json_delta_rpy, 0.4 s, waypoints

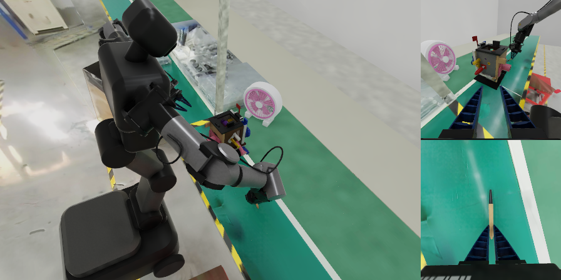R 341 -430 19, 7 25 -96, 96 -27 0, 8. L 233 114 199, 55 -79 -27, -81 -58 2, 38. Camera -130 -892 1081, 31 62 -73, 90 -43 1

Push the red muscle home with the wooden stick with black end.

{"right": {"position": {"x": 1.2, "y": 0.7, "z": -5.7}, "rotation": {"roll": 0.2, "pitch": -0.2, "yaw": -0.2}, "grip": 0.00}, "left": {"position": {"x": 0.1, "y": -0.1, "z": 0.0}, "rotation": {"roll": 0.0, "pitch": 0.1, "yaw": 0.0}, "grip": 0.38}}
